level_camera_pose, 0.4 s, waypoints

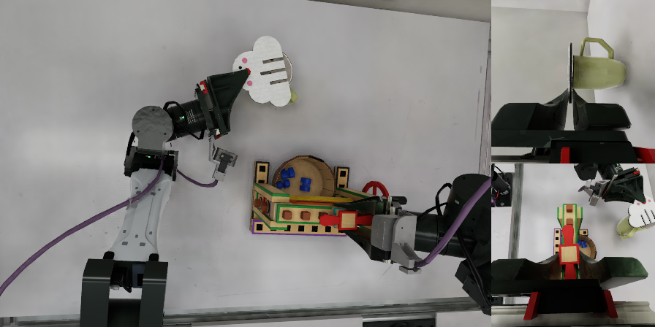R 249 507 -122, -85 52 6, 7 0 100, 31. L 90 580 118, 95 1 31, -1 100 -2, 6. Camera 702, 16 98 -6, 99 -16 0
R562627219415552506507500600031 L523645279595501531499600498006

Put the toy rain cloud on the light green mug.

R560623220413550506505497600020 L523645280595501532499600500000
